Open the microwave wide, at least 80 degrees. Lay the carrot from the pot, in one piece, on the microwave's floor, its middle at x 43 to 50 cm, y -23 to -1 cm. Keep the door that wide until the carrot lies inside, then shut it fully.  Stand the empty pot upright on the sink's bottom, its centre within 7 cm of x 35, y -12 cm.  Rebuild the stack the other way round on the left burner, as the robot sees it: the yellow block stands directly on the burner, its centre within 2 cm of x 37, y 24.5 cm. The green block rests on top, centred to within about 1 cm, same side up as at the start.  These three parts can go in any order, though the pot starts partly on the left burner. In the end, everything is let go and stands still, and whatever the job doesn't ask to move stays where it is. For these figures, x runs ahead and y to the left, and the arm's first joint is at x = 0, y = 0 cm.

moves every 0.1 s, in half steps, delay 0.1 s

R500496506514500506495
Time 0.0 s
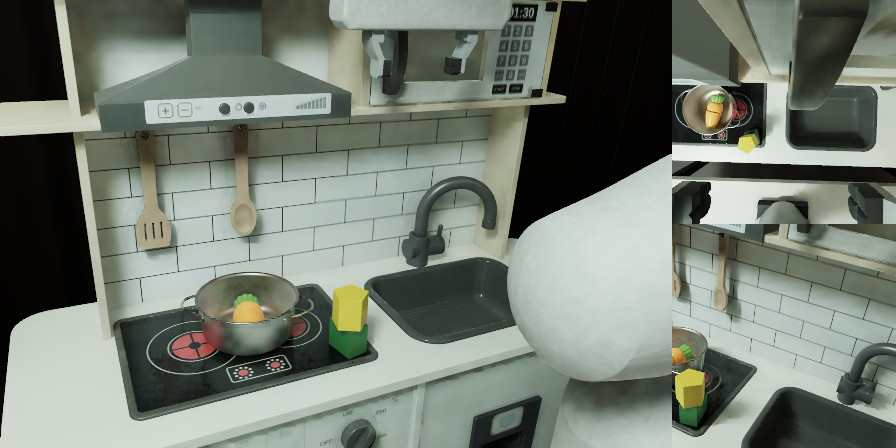C523 R523522405499600500590500544079e575467296

R500492514526502514495
R501490516539502518494
R508492509545502521494
R513496505549504523495
R514498503550504524494
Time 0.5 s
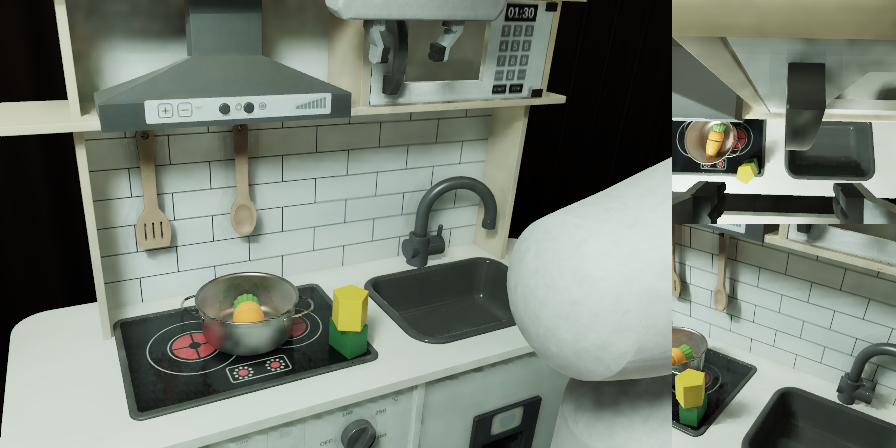C523 R521519411491598518590500544062e577469293

R510502510545502521494
R504506516535502517494
R499508520526502514494
R498510521520500509494
R502512514514500506494
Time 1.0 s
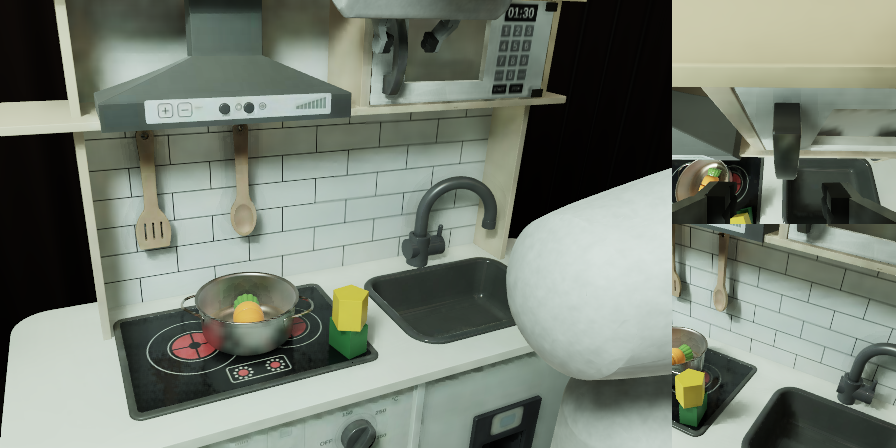C523 R520517416480588543590500543044e580475285

R502512511508500503495
R502514511506500503494
R500514514
R498514518504500502500
R497516520504500502495
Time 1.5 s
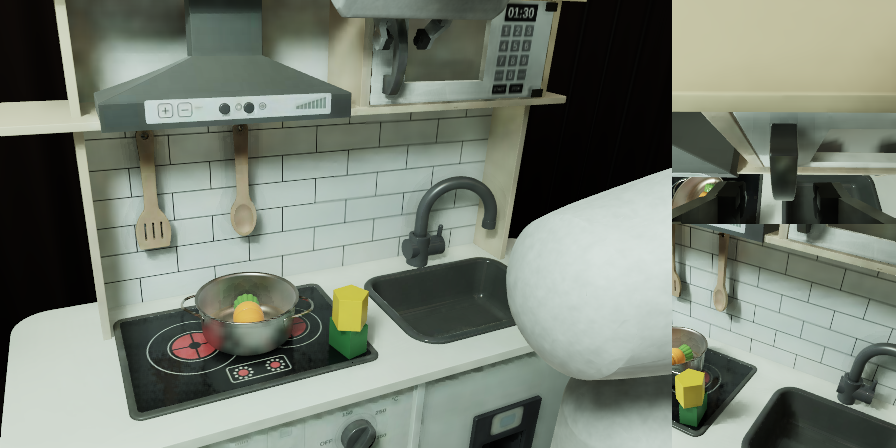C523 R519516418477585548591500542039e580475285

R497518520501500501495
R498520516500500500494
R500520511499500499494
R501520510499500499495
R500518508
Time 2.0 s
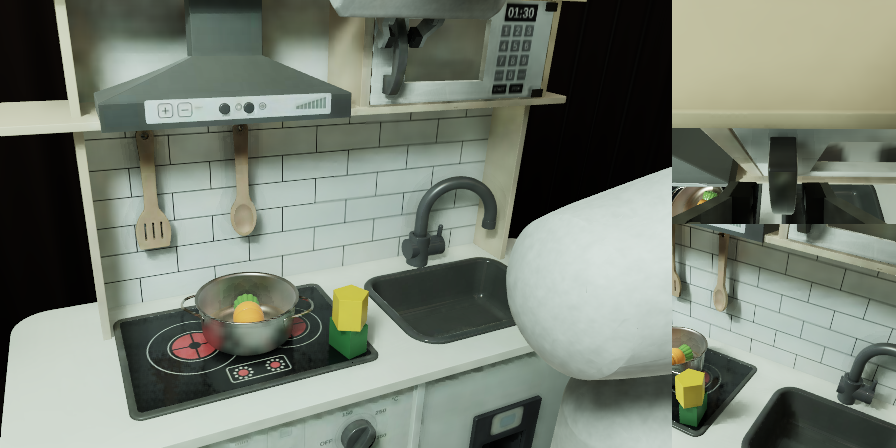C523 R518516419476583550591500542023e579474286

R500518508
R501518507
R501512507
R501506504
R501500501499500499495
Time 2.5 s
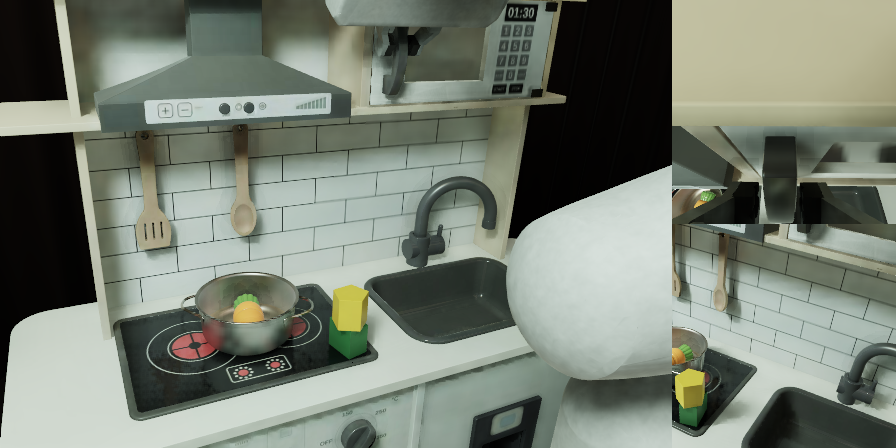C523 R518518420476584549591501542023e579473287

R503498500500500500495
R501496499500500500494
R501496499
R499496499
R499496499
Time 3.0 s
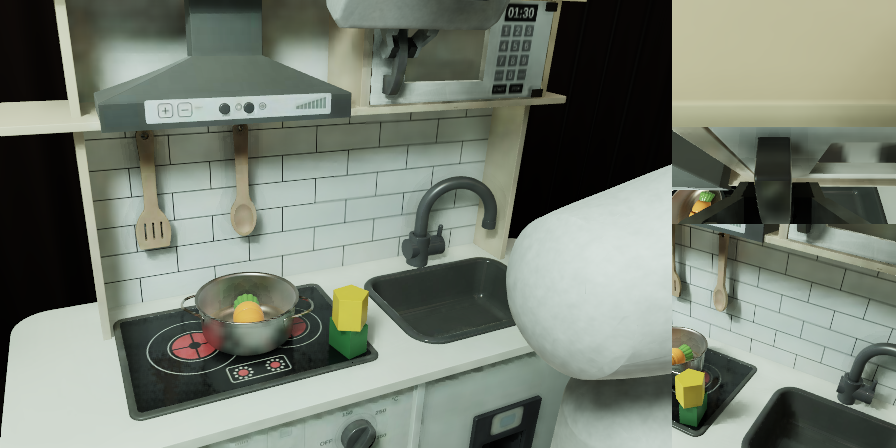C523 R519519421477584549591501542015e579473288

R499496499501498499495
R499496499500498500495
R500496497
R501496499
R501496499
R501496499
R501496499
R501496499
R501496499
R501496499
R501496499
R501496499
R501496499
R501496499
R509496483500492500495
R518496469500484500505
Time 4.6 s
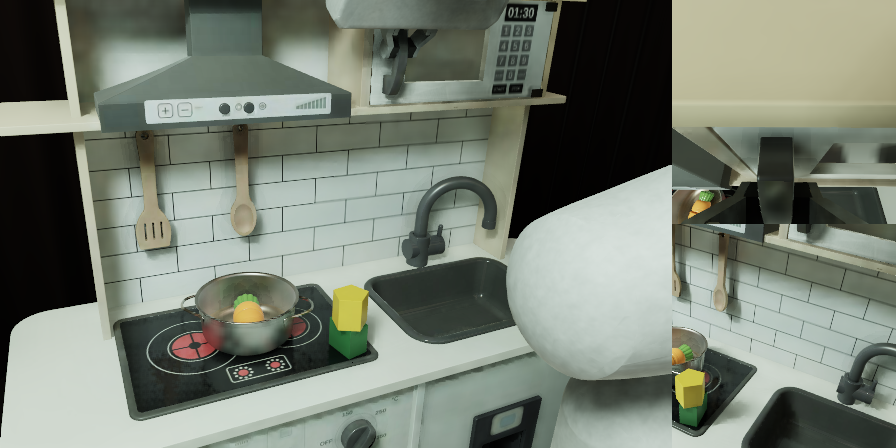C523 R518519421477584549591500542013e580473288

R537496446500470500500
R553496425500458500500
R553496428503462503500
R565494423504460504500
R572494422507458504500
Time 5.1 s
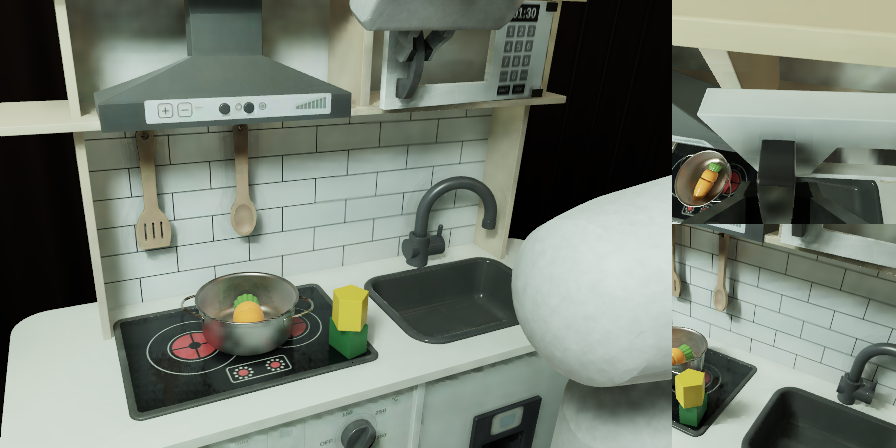C523 R523519414470586542582501557013e588479284

R563494435507466504500
R570494437507464504500
R577494439507462504500
R565494450507468504500
R571494453505466506500
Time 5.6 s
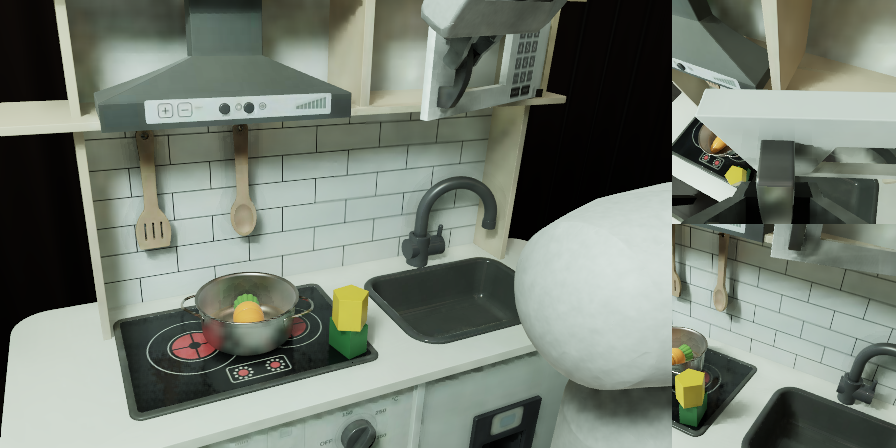C523 R534519403461586533565501576013e598494276

R578494454505462506500
R566496462507468504500
R573496464505464506500
R580496466504462504500
R570496472504468504500
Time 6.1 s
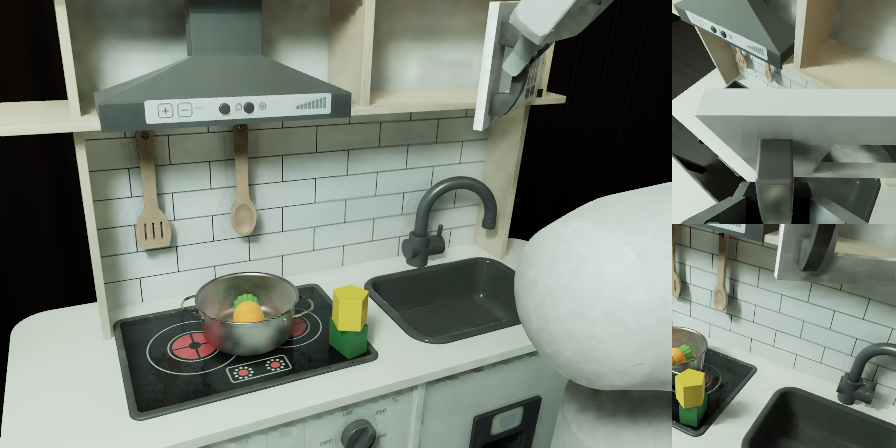C523 R546519395453585524547501588013e604506272

R576496475504466504500
R581496478504462504500e514522500
R568496482503468503500e508512500
R575496487501466504500
R581496490500462503500
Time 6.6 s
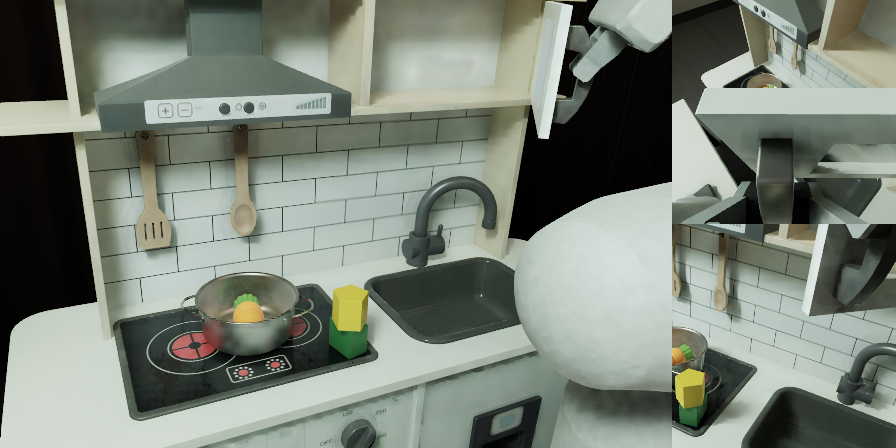C523 R560519391448584513526500597013e608511272

R570496492501468501500
R577496497499464501500e527486532
R581496501497460500500e531478542
R569496501497464497500
R578496507497462497500
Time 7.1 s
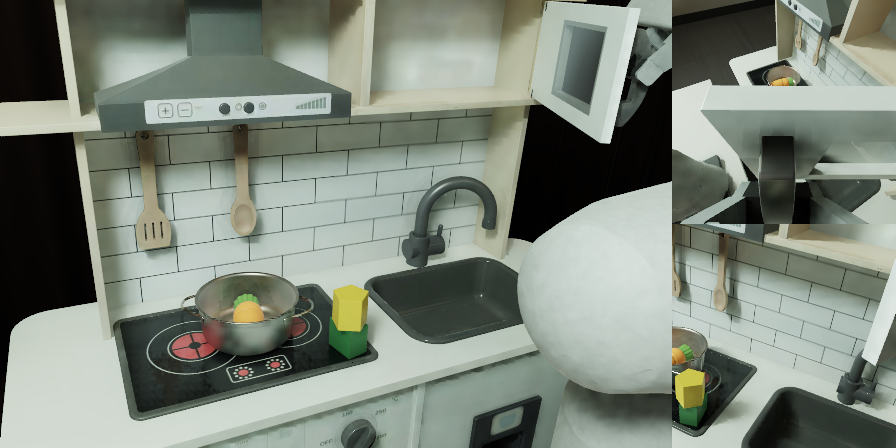C523 R574519390444583503504499600013e612512276

R582496511497460497500
R570496511497464497500
R569496515497464497500
R562496516497468497500
R556496516497470497500
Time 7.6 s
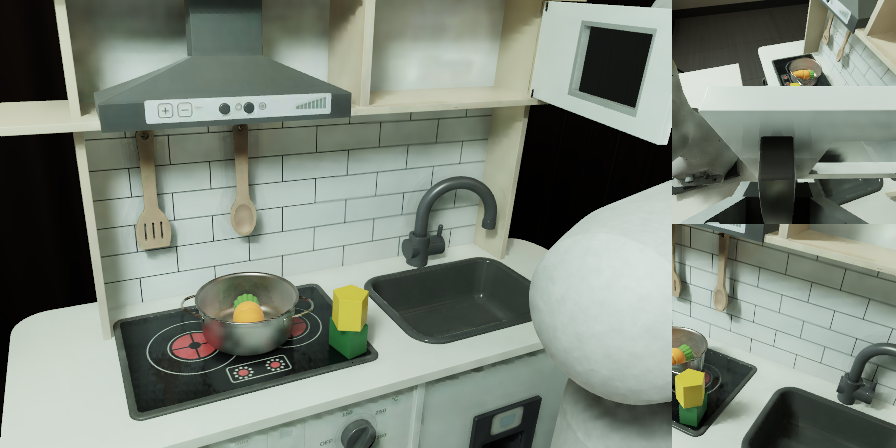C523 R586519392445583492484499599013e618510284

R549496514497472497500
R541496511497476497500
R532496511497480497500
R527496508497482497500
R524496508499484499500
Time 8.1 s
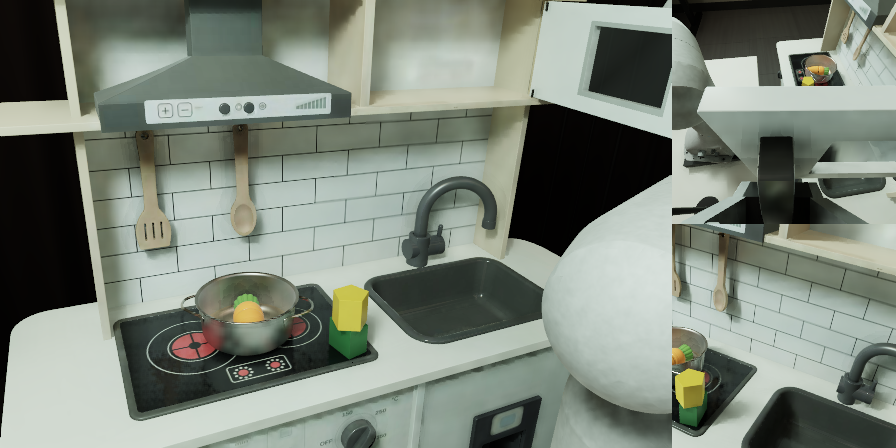C523 R594519395447584485471499596013e623509291

R524496508499484499500
R521496508499486499500
R520496506499488499500
R518496505499488499500
R514496503499490499500
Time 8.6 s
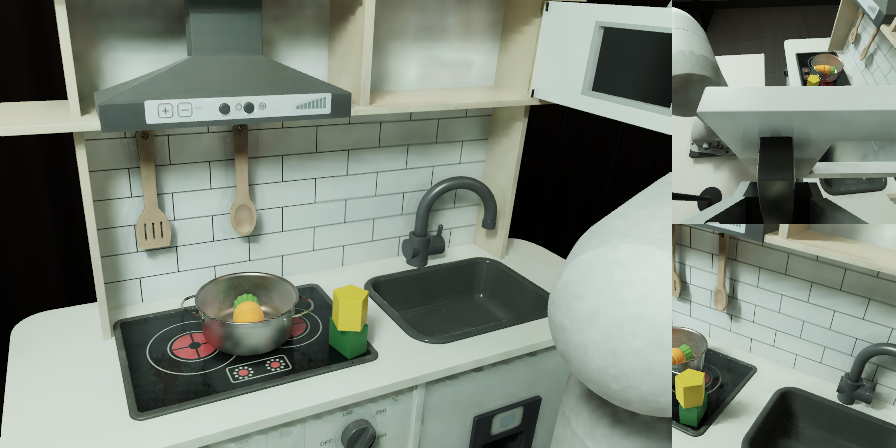C523 R597519396448584482466500594013e624508294

R511496503499492499500
R508496500499492499500
R507496502499494499500
R506496500499494499525
R506496500499494499525
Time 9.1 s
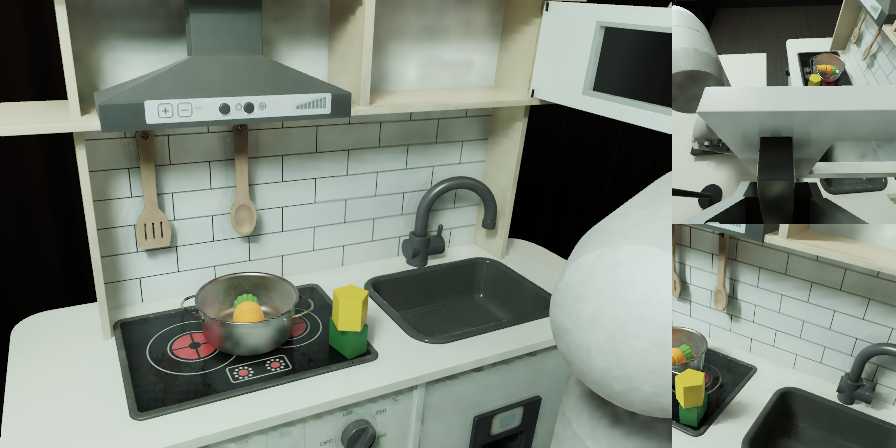C523 R598519396449584481465500594016e624507295

R506496500499494499519
R503496500
R500496500
hold
hold
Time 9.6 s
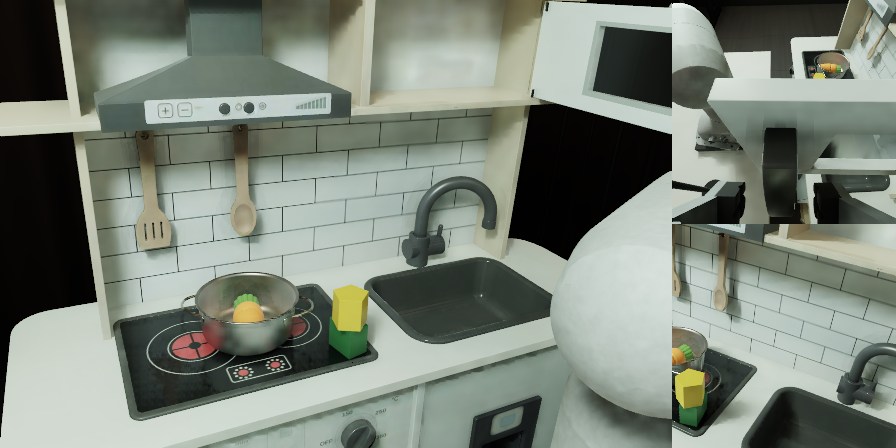C523 R599518396450584479462501593039e624506295

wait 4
R500472500503508497500
R503446503503514492500
R501408504506524483500
R497378506505534476500
R473384503504540472511
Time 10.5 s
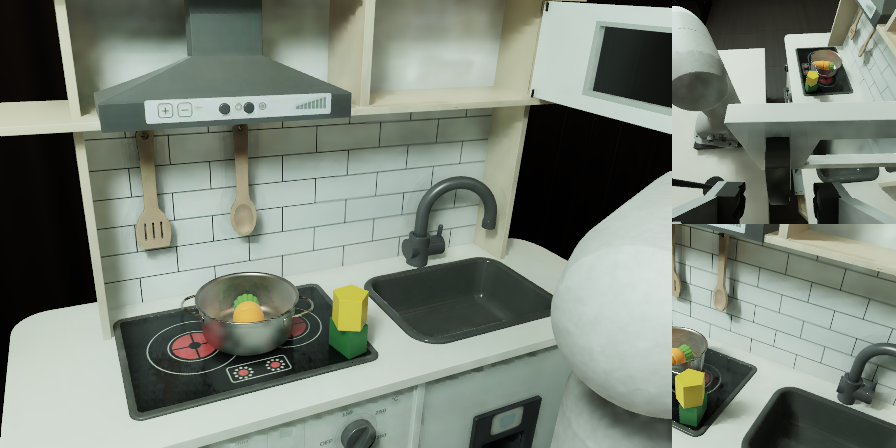C523 R600511397453587485468499595039e623504295

R452400501501546472511
R426438498498548474508
R411470496499548479500
R424494495499540484500
R420516493499540487500
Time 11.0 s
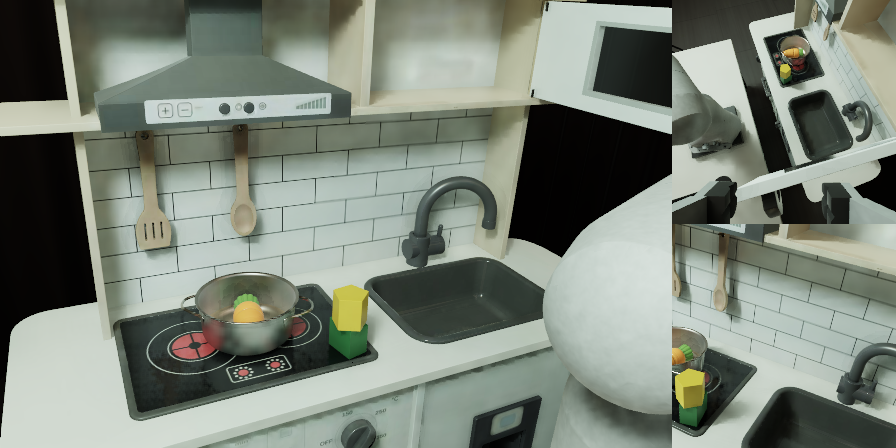C523 R590494398467594498492500600049e615494293

R414526490500544489500
R424528489500538492500
R418536489500540492500
R417544490500544492500
R428542494500538494500
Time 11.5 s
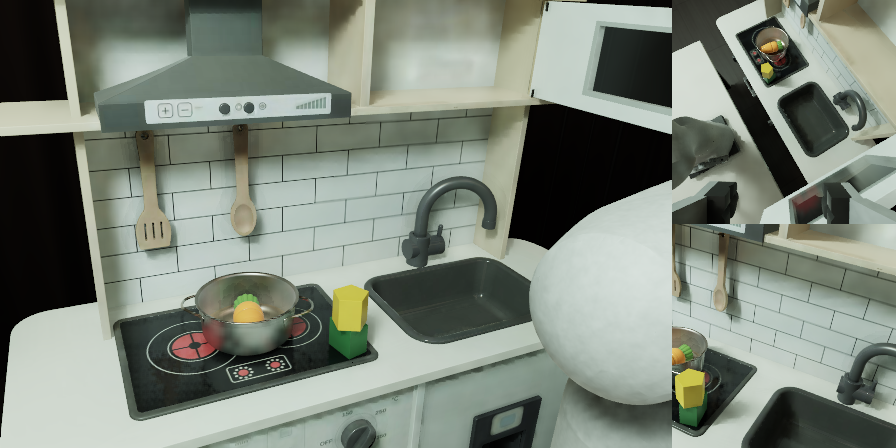C523 R577496397476597504513499599049e607490288

R428554494499540493500
R427562495499544493500
R434560497499540496500
R435572498499540496500
R439580500497542497500
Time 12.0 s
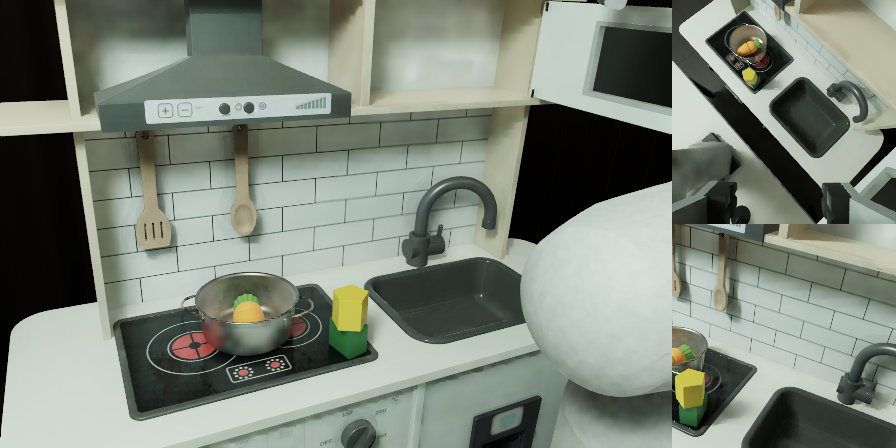C523 R565504397484598507534499594049e601489283

R442584500497542497500
R443592501496542498500
R445596503496542498500
R445598503496542498500
R460574502497532500500
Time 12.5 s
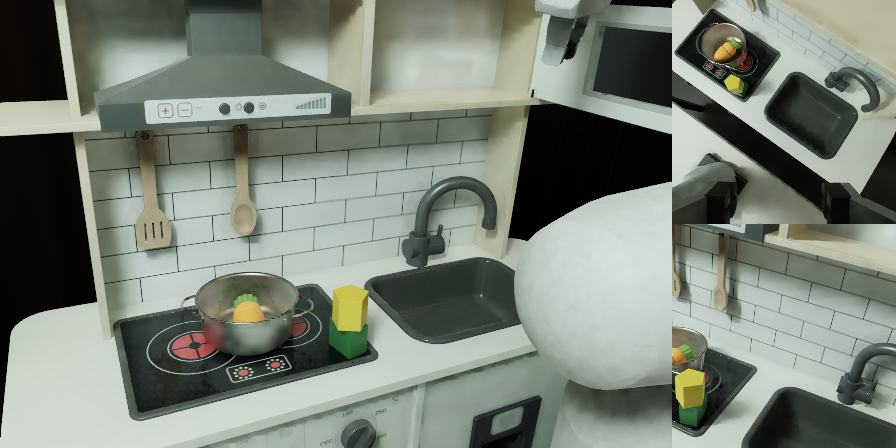C523 R555518397489599508553499585049e596487281

R459574500497534500500
R455576501497536500500
R448586503497540500500
R459572500499532499500
R455574499499532499500
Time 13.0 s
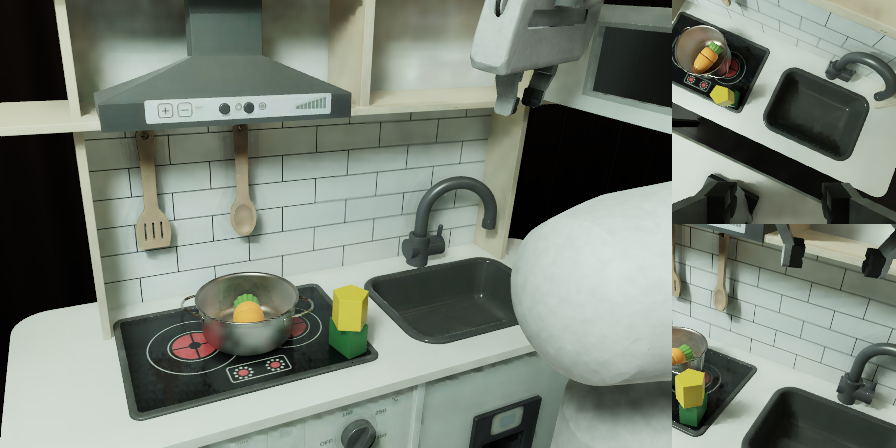C523 R548530398492599507567500575049e592484281

R449576498500534500500
R439582497500536500500
R453568497500530500500
R448568494501528501500
R439566494503528503500
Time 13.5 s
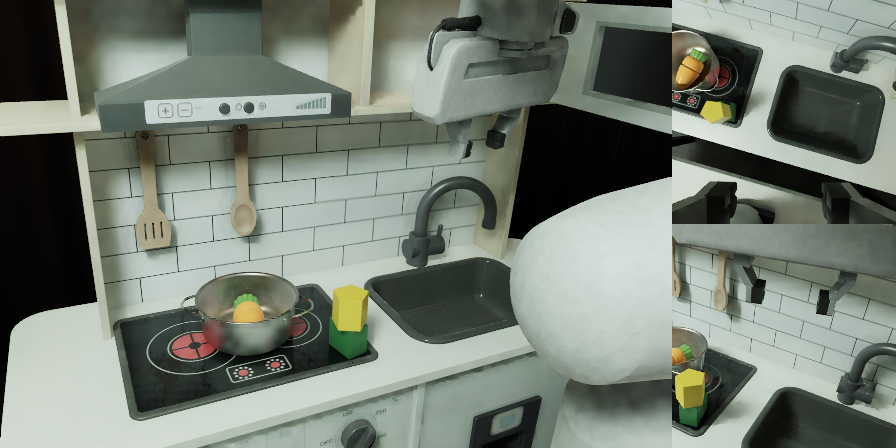C523 R539541398496600507577499564049e588480283

R428570491503530503500
R444558490501524501500
R435556487504522502500
R428554485506522503500
R416558483507524504500
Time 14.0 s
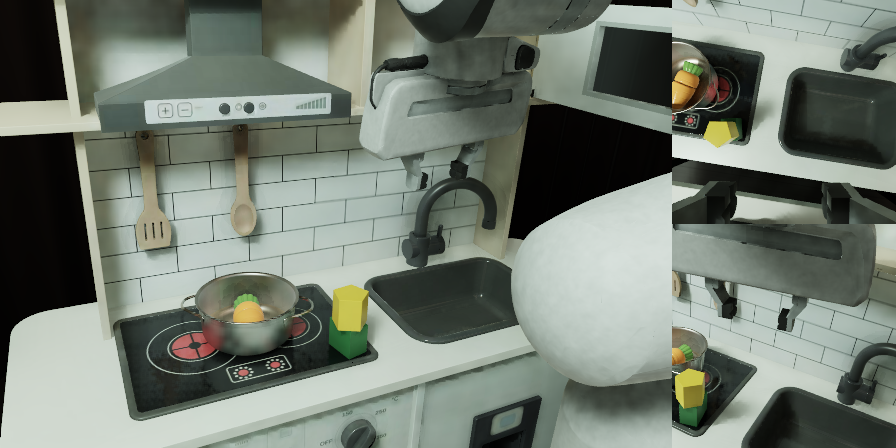C523 R528550397497599510584497555049e584475287

R435548484504520504500
R433548481504518504500
R428548482506520503500
R417550479507520504500
R436544481506518503500
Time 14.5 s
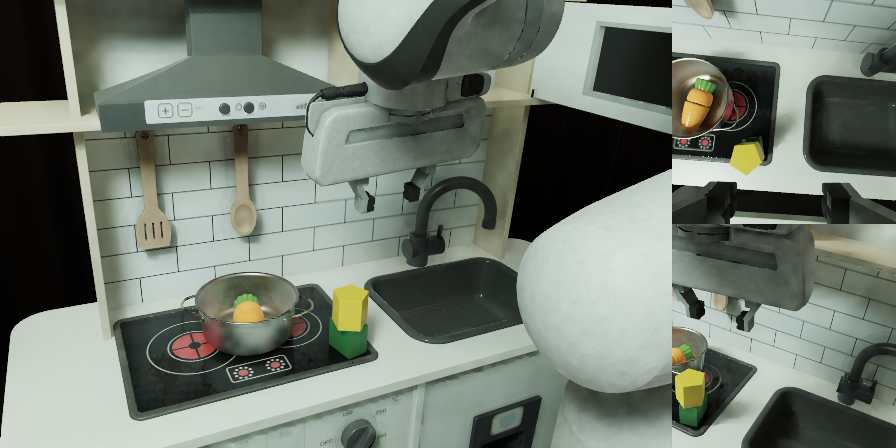C523 R515556395498599514587495548049e581471293

R434546480506518503500
R430546481505518506500
R419548481508520506500
R435540484504518504500
R432544487504518504500
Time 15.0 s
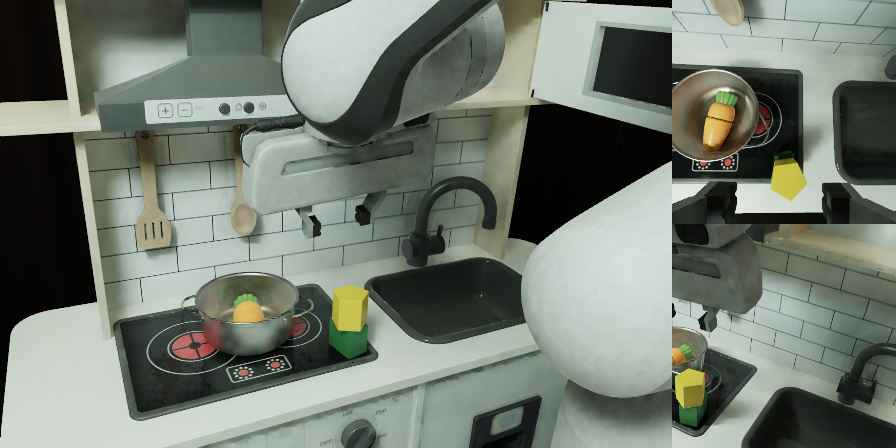C523 R502562391499598520590492543049e575466299

R428544491503518506500
R417548493504520507500
R435540495501516504500
R445548508500516503500
R454552521500514503500
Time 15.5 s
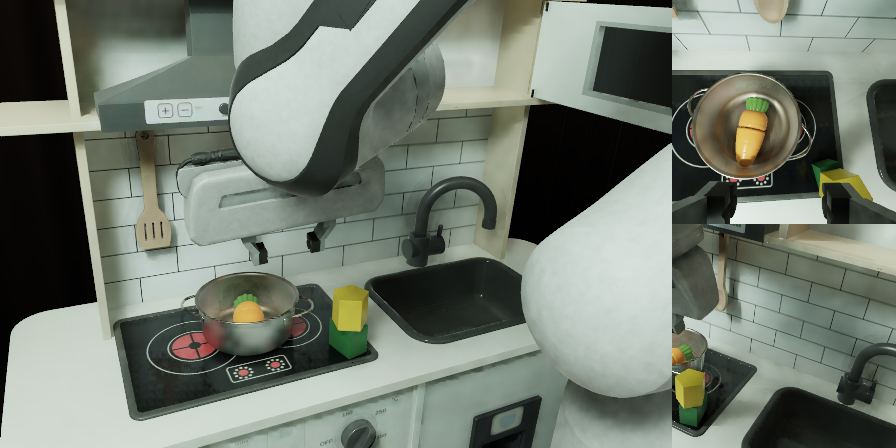C523 R489569388499597523592492538049e565462307

R459554530503514503500
R464552529503512503500
R470546523501512501500
R477538522501510501500
R482530522503508503500
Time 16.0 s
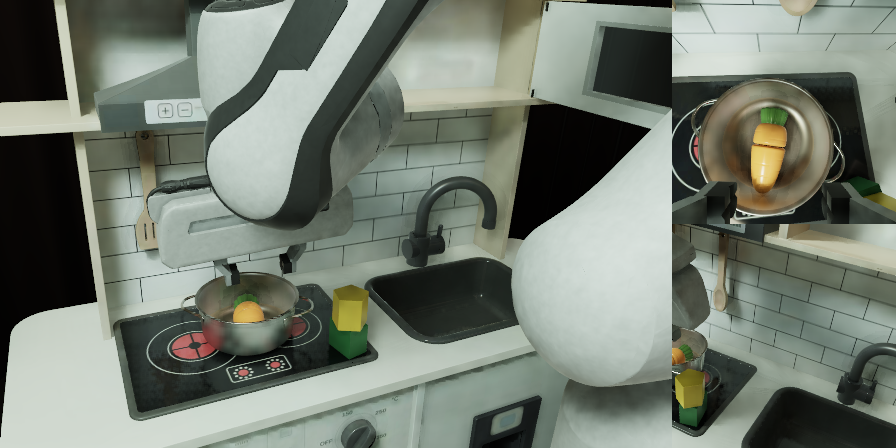C523 R482576390499597524593492535049e554459317

R488524519503508503500
R492522518503508503500
R492522515503508503500
R492522515501508504500
R492522515501508504500
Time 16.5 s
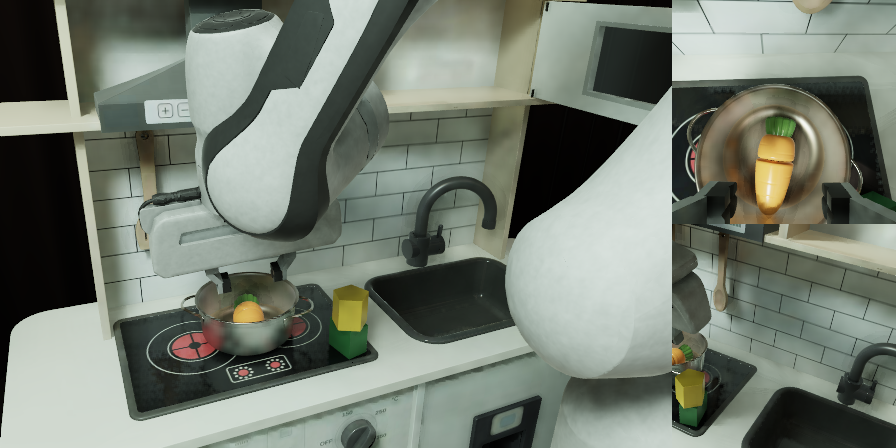C523 R479580392500597524593492535049e550458324

R495518513501508504500
R498512510501508504500
R500508508501508504500
R501506507503508503500
R503506506503508503500
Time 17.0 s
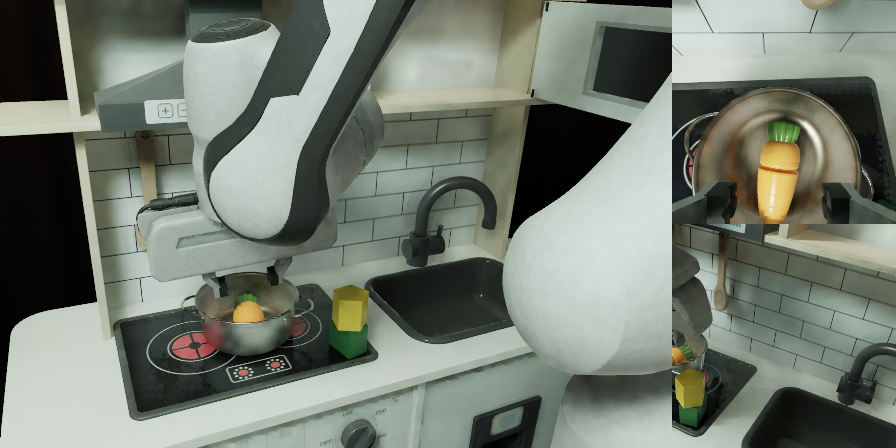C523 R478582394499597524593492535049e548458327

R503506506503508503500
R503506503501506501500
R503506503
R503504500
hold
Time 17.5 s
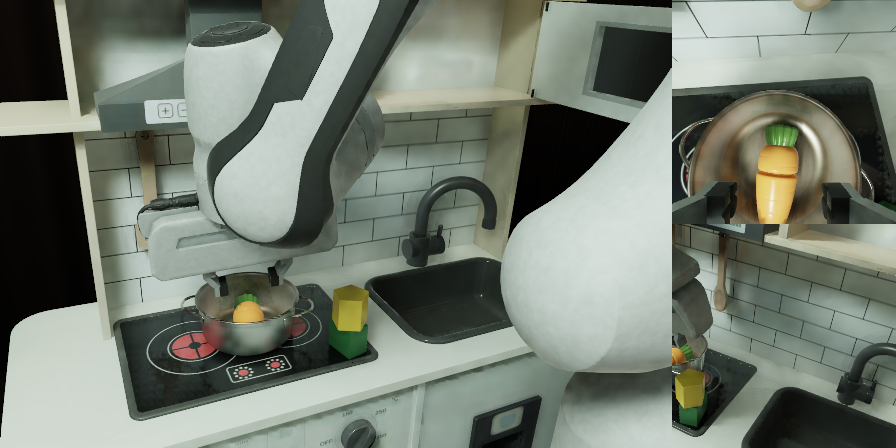C523 R478582394499597525595493532049e547458327

hold
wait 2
R501512501499500501500
R500526503496498504500
R500540506494498505500
R500548506491500505500
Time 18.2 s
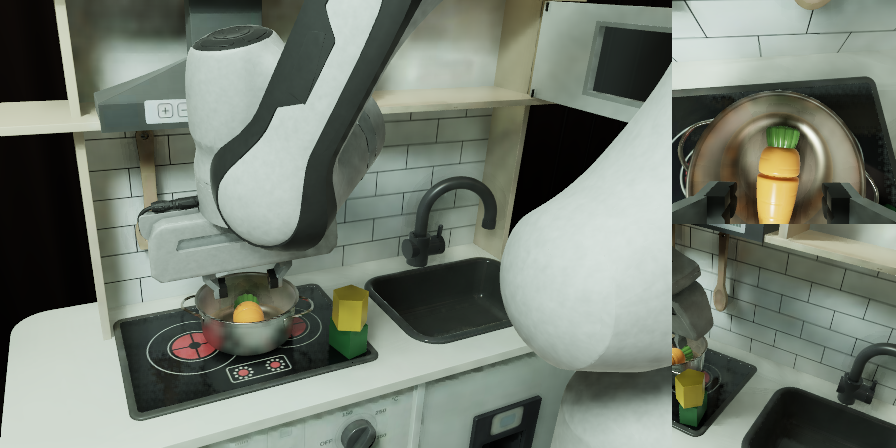C523 R478583395498597525595494532049e547459329

R503542503493500504500
R501538501491500503500
R497530503493500504500
R496524504494500503500
R494518505
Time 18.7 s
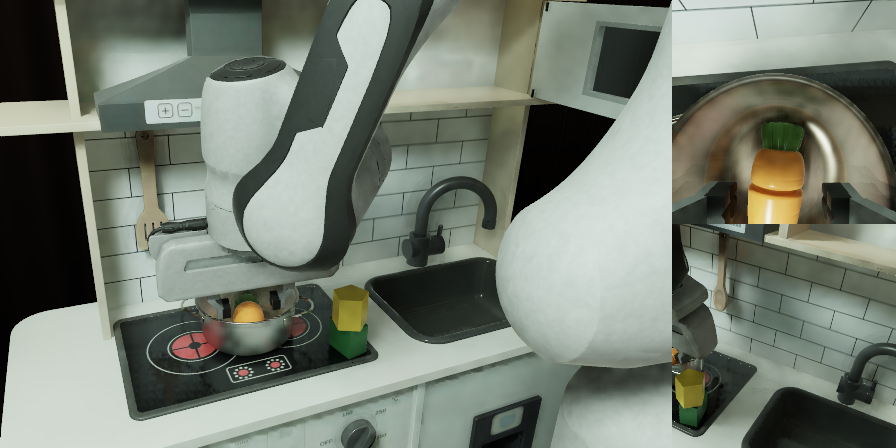C523 R479591395496598521595497532049e544459339

R496518507
R494516508497500503500
R494518508
R494518508494500503500
R495514510
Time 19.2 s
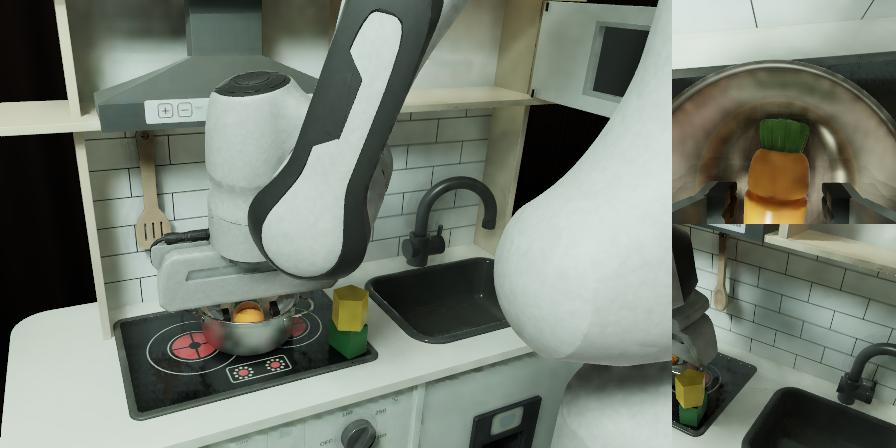C523 R478594395494598519595499533049e543460344

R495508510
R497504511
R498500510
R498500510500498500495
R498500510500498500495
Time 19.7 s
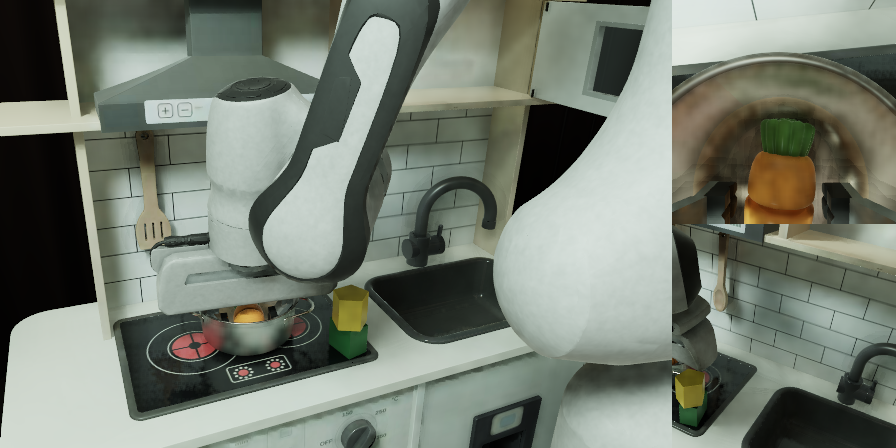C523 R478595395494598518595500532048e543461346

R500500508
R501500507500498500505
R501502504
hold
hold
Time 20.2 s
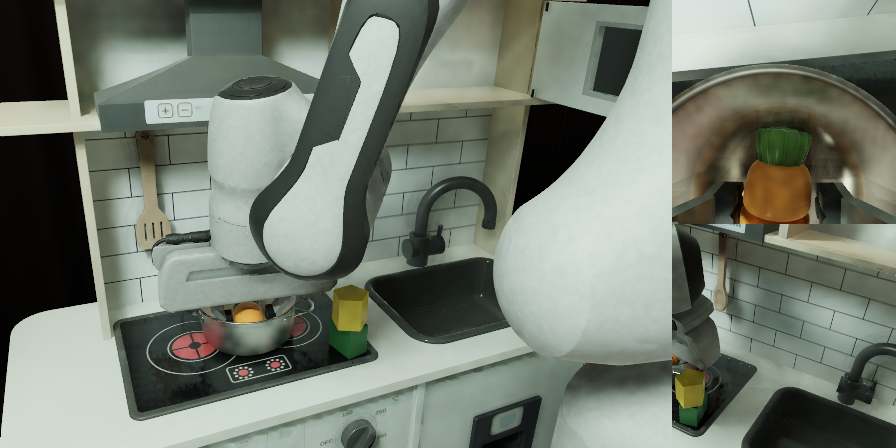C523 R478595396493598518595500532041e543461347

hold
hold
hold
hold
R499498499500500500495
R499498499500500500495
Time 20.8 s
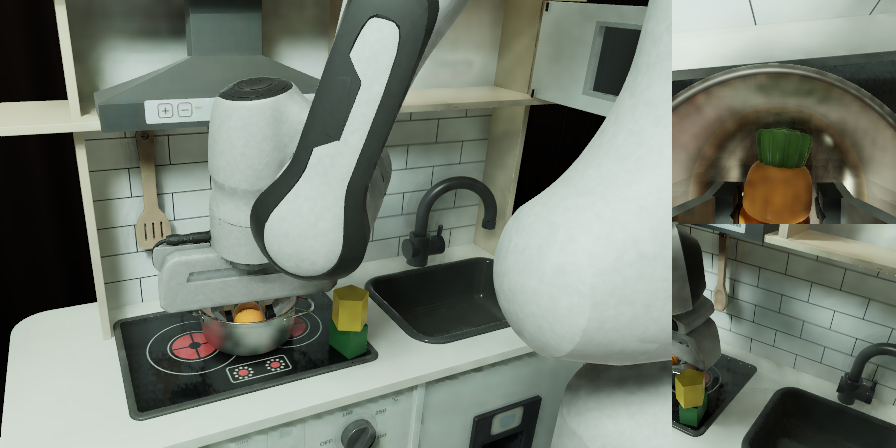C523 R478596396493598517594501533041e543461347

R500498500500500500495
R500498500500502500495
R500498500500502500495
R500498500500502500495
R500498500500502500508
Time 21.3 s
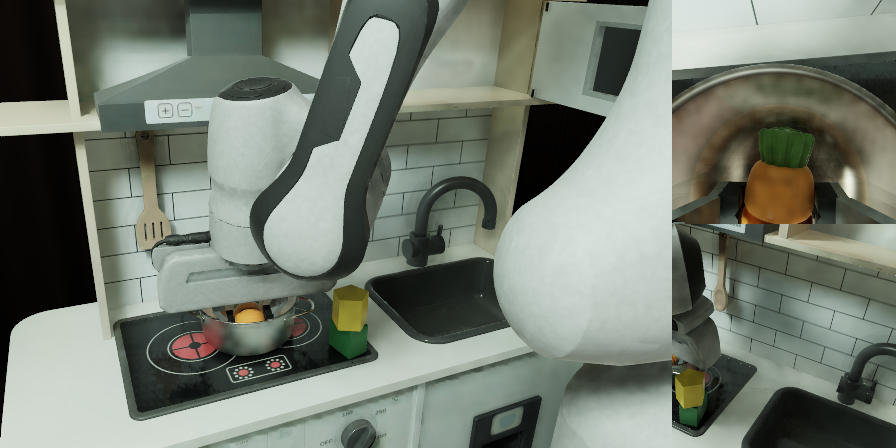C523 R478596396493598518594501533037e543461347

hold
hold
hold
R503476494503502497500
R506454489507502493500
R510428485513498490500
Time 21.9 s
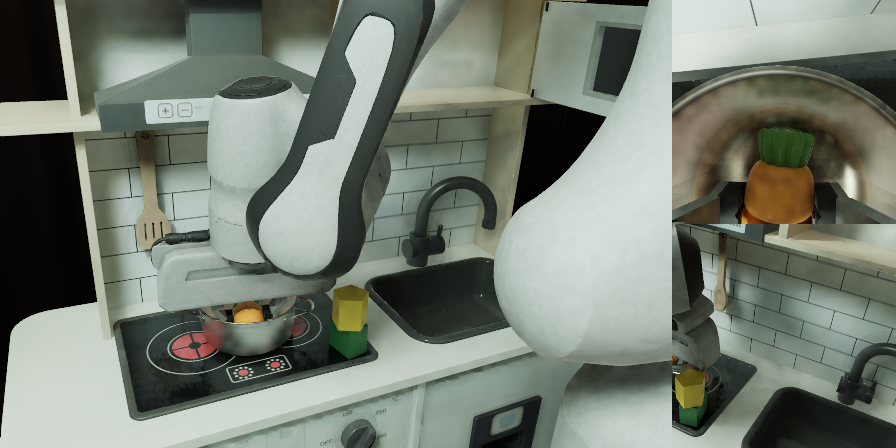C523 R477595396493598516595501532037e543461346

R519404482519498488500
R536380483522496488500
R556366483522496491500
R582358488520496498500
R602354495517498503500
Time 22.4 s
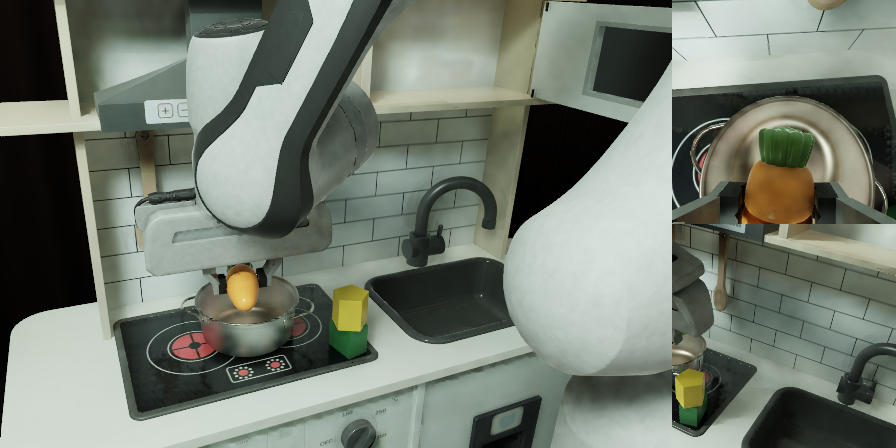C523 R477580395497598520594496534037e549459327

R615356496514498506500
R619360498513500507500
R620368499515504510500
R617374502518508513500
R621384509522516515500
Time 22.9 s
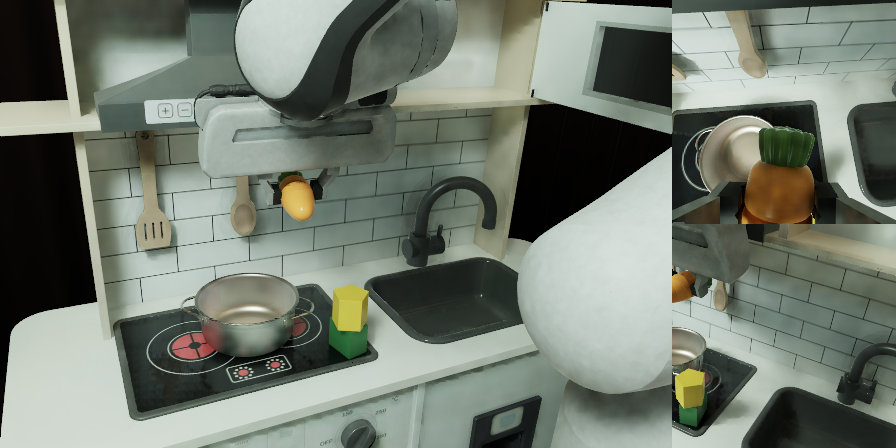C523 R493553398492596526594498533037e570465301

R624394518526522516500
R625410528532530517500
R626424538536536512500
R620442541539538507500
R615456543540538501500
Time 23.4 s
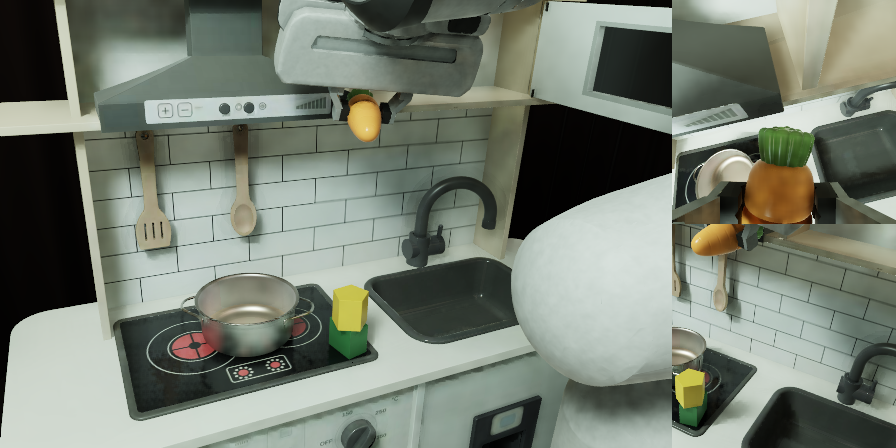C523 R510533404485590541598508519037e580477283

R591474533534532498500
R587482534534534495500
R587484537538538494500
R591488544544540489500
R595492545546544484500
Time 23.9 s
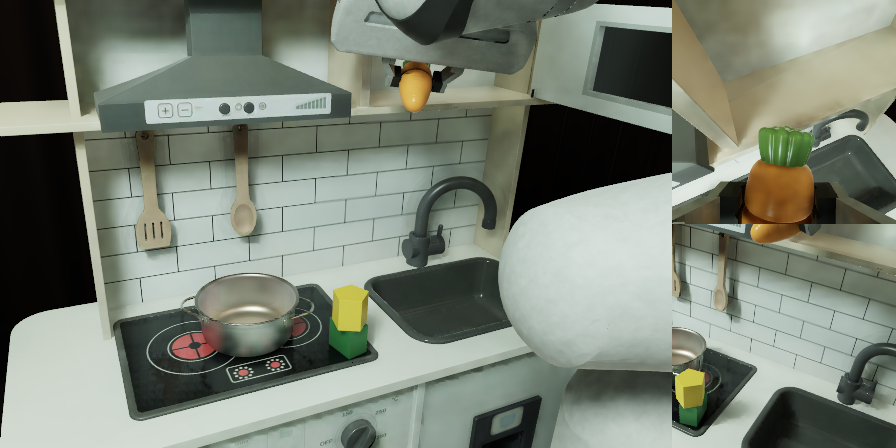C523 R524525413491580559599510502037e572483274

R595498545546544479500
R592502545545544477500
R586508554542542477500
R583512562538538476500
R563516553528530480500
